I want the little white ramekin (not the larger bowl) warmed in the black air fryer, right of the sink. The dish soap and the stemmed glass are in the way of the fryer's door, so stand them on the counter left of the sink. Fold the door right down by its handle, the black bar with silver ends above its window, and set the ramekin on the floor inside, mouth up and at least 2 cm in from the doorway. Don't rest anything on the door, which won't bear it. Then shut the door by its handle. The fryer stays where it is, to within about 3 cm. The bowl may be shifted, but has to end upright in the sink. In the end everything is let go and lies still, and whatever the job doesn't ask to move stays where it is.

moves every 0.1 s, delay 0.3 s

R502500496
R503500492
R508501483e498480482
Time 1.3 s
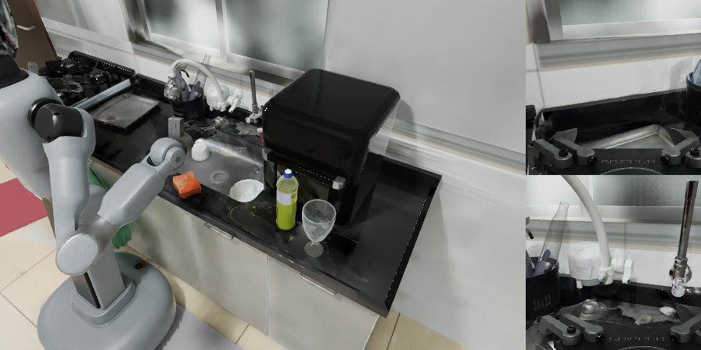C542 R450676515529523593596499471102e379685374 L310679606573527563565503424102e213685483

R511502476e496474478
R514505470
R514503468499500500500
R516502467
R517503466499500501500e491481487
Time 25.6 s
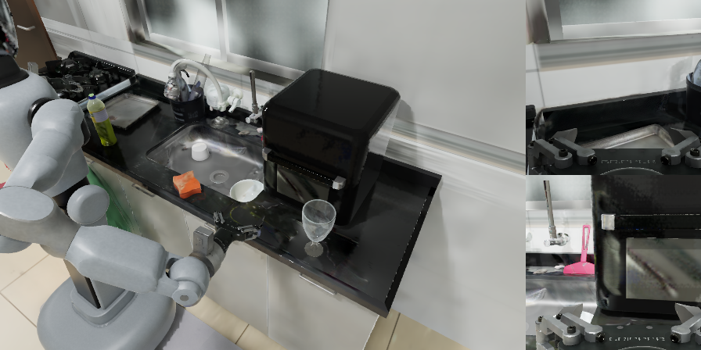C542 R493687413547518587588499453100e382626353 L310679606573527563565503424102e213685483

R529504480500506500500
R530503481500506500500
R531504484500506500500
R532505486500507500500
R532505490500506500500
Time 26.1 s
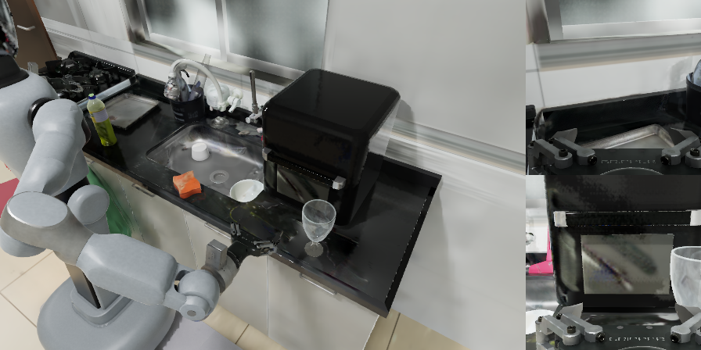C542 R505688403555518582583500444100e387631354 L310679606573527563565503424102e213685483

R528505494500505500500
R522504496500504499500
R517503497501503500500
R515502497501503500500
R513502498
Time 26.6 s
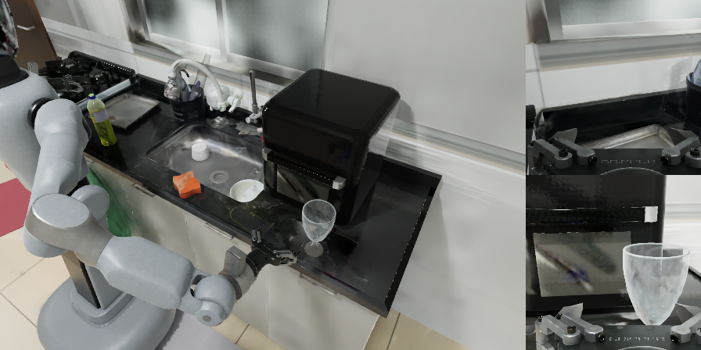C542 R520690397563518576577499436100e395634356 L310679606573527563565503424102e213685483

R510502499500501500500
R509502500500502500500
R507501500
R506501501
R507501501
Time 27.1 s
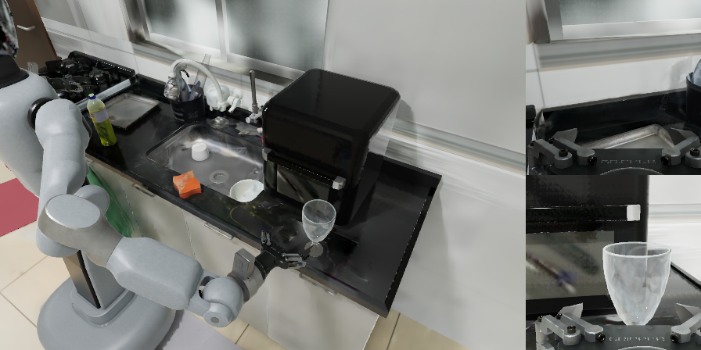C542 R526691395566517573574500433100e399637358 L310679606573527563565503424102e213685483

R508502500500501500500
R505501501
R502500502
hold
R500500502
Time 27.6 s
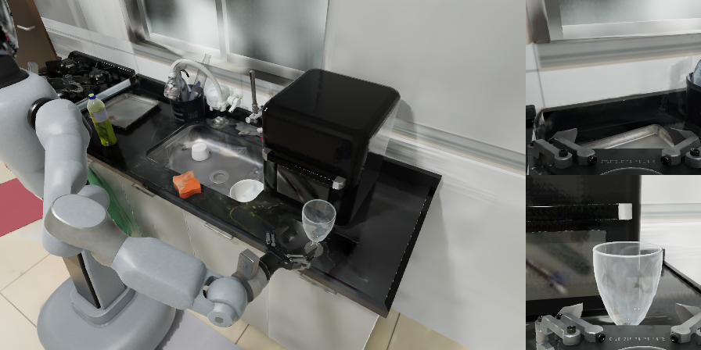C542 R529691395568517572573499432100e401637359 L310679606573527563565503424102e213685483

R500501502
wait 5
R503500504
R506501507
R512503514
R516505518
R518504519
R518503518
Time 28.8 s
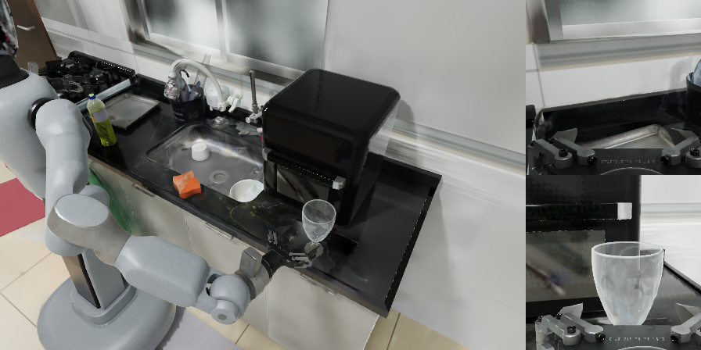C542 R531692397568517572573500431100e402638360 L310679606573527563565503424102e213685483

R516502515
R514501513
R510501507
R507500504
R503500500500501500492
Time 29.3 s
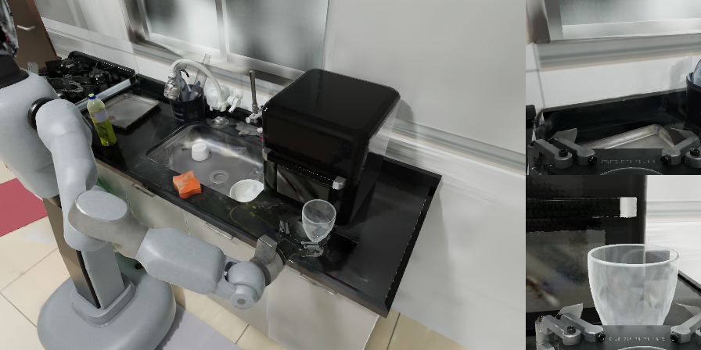C542 R540693407567517572573500432100e410639363 L310679606573527563565503424102e213685483

R501500499500501500492
R500500499500500500484
R500500498500500500484
R500500497500500500484
R500501498500500500484
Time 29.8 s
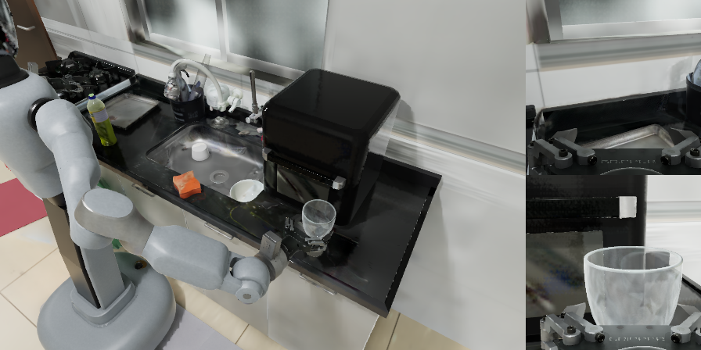C542 R542693409568517572573500431092e412639365 L310679606573527563565503424102e213685483

R500500498500500500492
R500500499500500500492
R500498499500500500492
R500495499
R499485499
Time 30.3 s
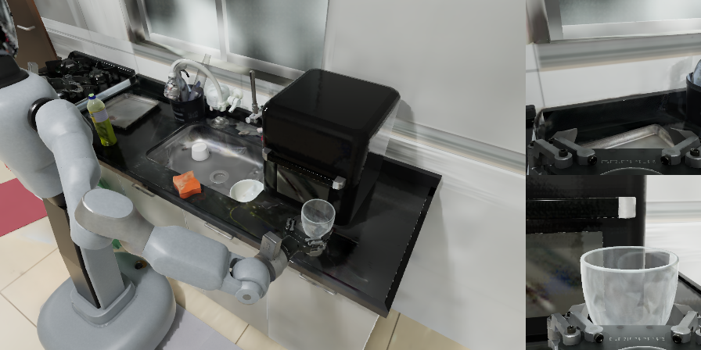C542 R542693409568517572573500431086e412639364 L310679606573527563565503424102e213685483

R499476500
R499469500
R499467500
R499472499
R499479500
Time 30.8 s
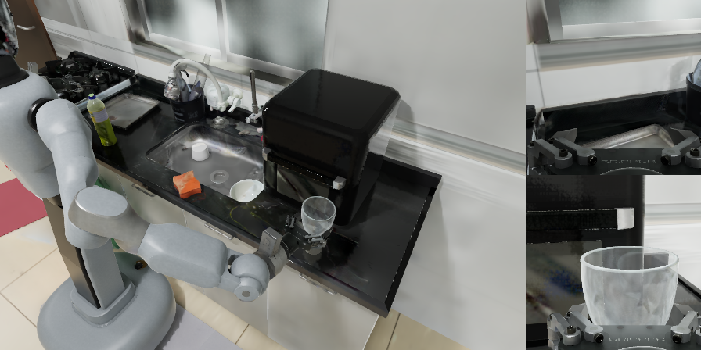C542 R542688408567518572573500431086e410637363 L310679606573527563565503424102e213685483

R499489501
R500494501
R500497501
R501497501
R501497501
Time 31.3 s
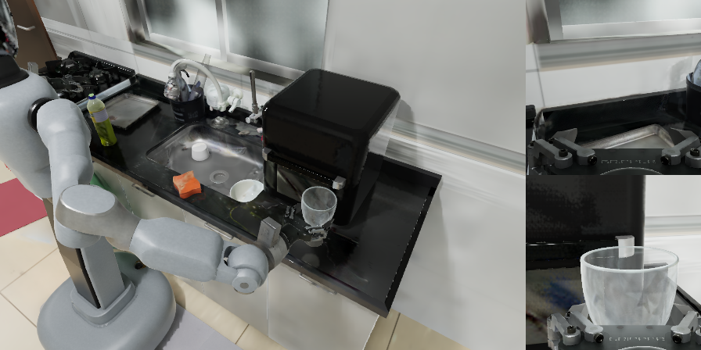C542 R541680407567518572573500431086e407634361 L310679606573527563565503424102e213685483

R500497500
R500497500
R500497501
R500498501
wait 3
R497499502
R493500504500499500490
R484501511499496500490
R477501515499494500490
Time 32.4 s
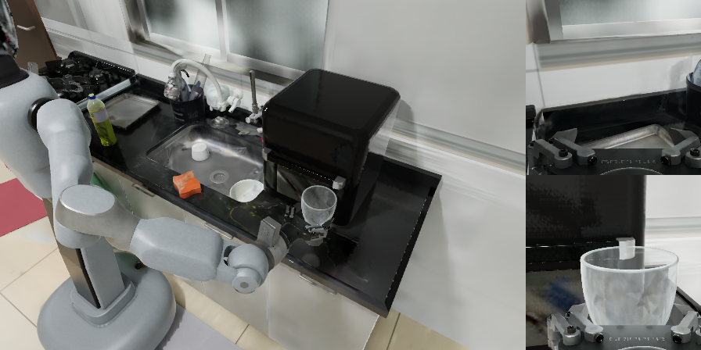C542 R541679408568517572573500431086e406634361 L310679606573527563565503424102e213685483

R472500519500493500490
R470501520500493500490
R469501521500493500490
R469500521500493500490
R469500521500493501490
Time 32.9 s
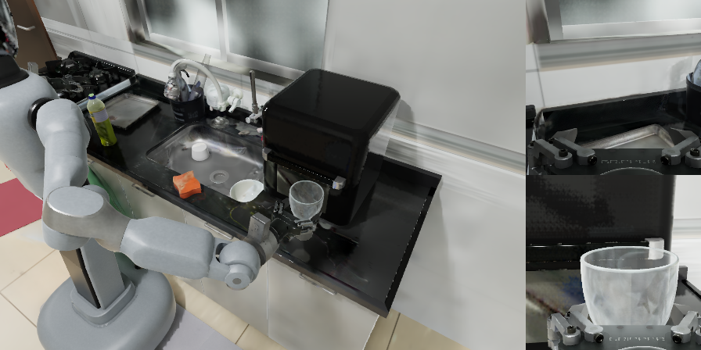C542 R530679415561517577578499438086e401632358 L310679606573527563565503424102e213685483

R469501521500493501490
R469501521500493500490
R469501520500493500490
R469500520500493500490e491489497
R468500521499493500490e492488498
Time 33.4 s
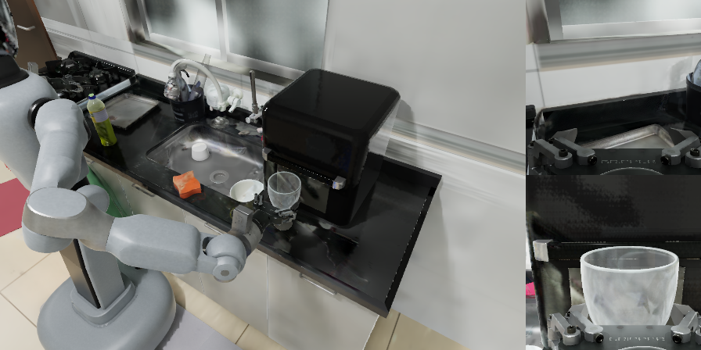C542 R516679424553517583585500447086e395630356 L310679606573527563565503424102e213685483

R468502521499493501490
R468501520500493501490
R469501520500493500490
R469501521500493500490
R468501521500492500490
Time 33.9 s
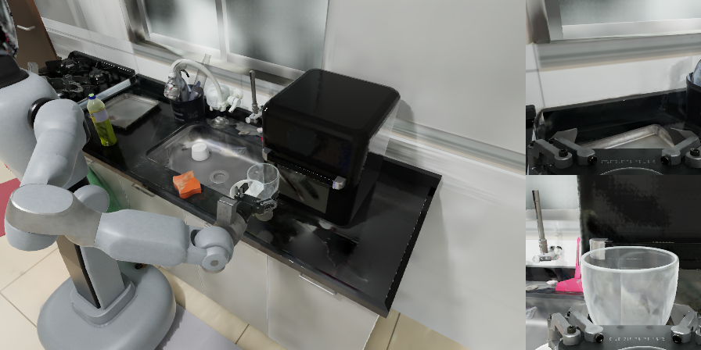C542 R500679435541517589591500458086e389626354 L310679606573527563565503424102e213685483

R468501521500492500490
R469501520500493501490e497490500
R468501520500492501490e498488500
R468502520499492501490
R469501520499492500490
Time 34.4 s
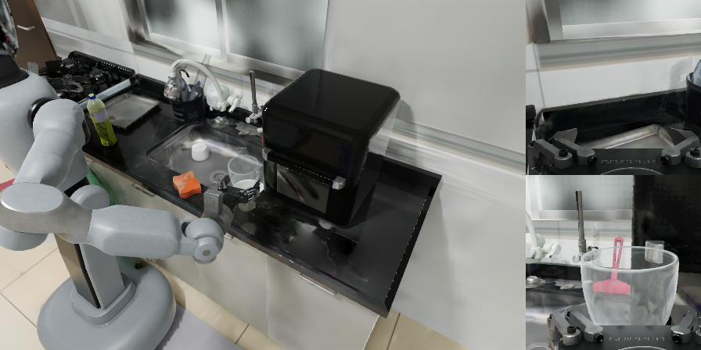C542 R485678445530517594595499470086e386624354 L310679606573527563565503424102e213685483

R469501521500492500490
R469501521500492500490
R468501521500491501490
R468501521500491501490
R469502521500491500490
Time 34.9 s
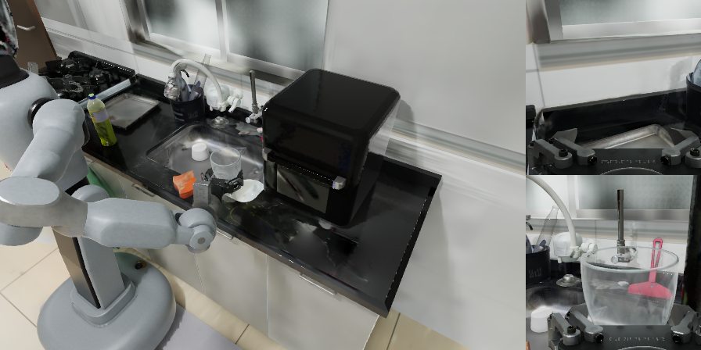C542 R471678454518517597598499482086e385621354 L310679606573527563565503424102e213685483

R468501522500491500490
R468502522500490501490
R468502522500490501490
R468502522500490501490
R468501522500490501490
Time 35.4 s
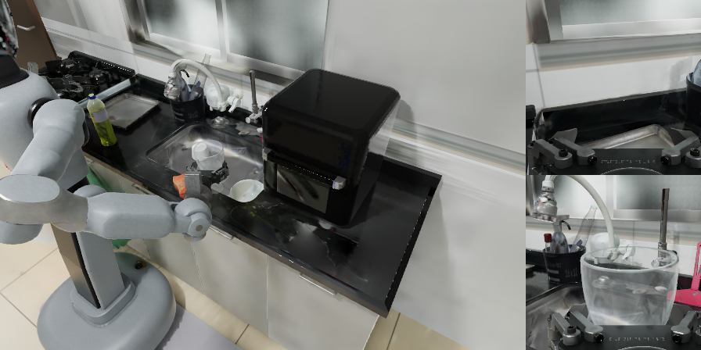C542 R455678465502517599600499498086e386620354 L310679606573527563565503424102e213685483

R468501523499490501490
R468501522499490500490
R468501522500490500490
R468501522500490501490
R468501522500490501490
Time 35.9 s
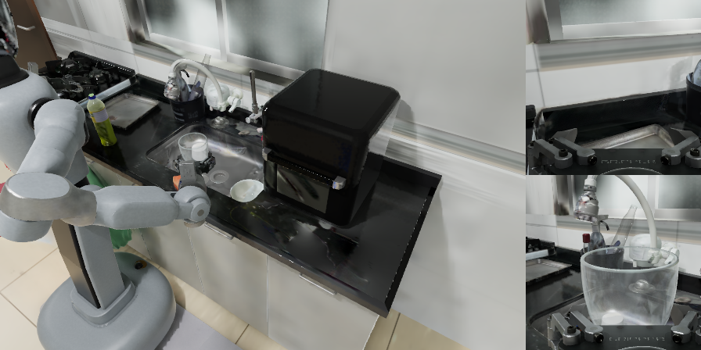C542 R442678475487517598599499513086e390620355 L310679606573527563565503424102e213685483

R468502522500490501490
R468502521500490501490
R468502521500490501490
R468501521500490500490e524497510
R467501521499490500490e525497512
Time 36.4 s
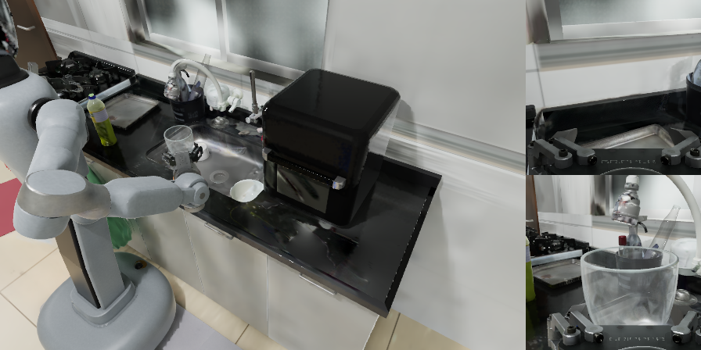C542 R427678486471517594596499529086e397620357 L310679606573527563565503424102e213685483

R466502520499490501490
R467501520500490501490
R467502520500490501490
R467502520500490500490
R467502519499491500490
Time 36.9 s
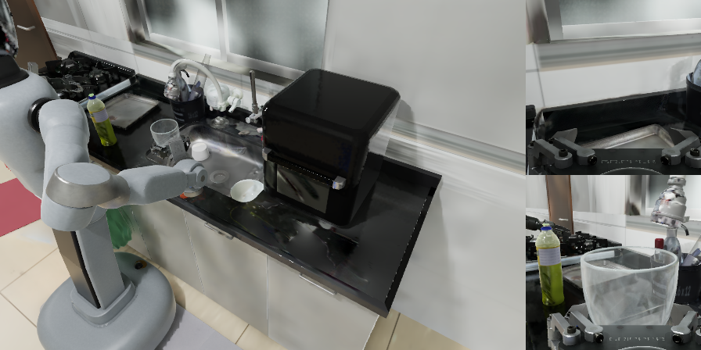C542 R412679497456517588590499545086e408621362 L310679606573527563565503424102e213685483

R467501519499491501490
R466501519500491501490e529502523
R467502519500491500490e530502525
R466503517500490500490
R466502518500490500490
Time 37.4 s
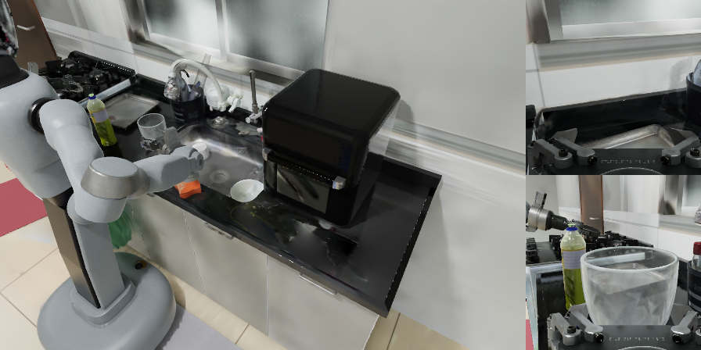C542 R398679507443517581582500557086e421624370 L310679606573527563565503424102e213685483

R466502518500491501490
R467501518500491501490
R467502517499491500490
R467503518500492500490
R467503518501493500490
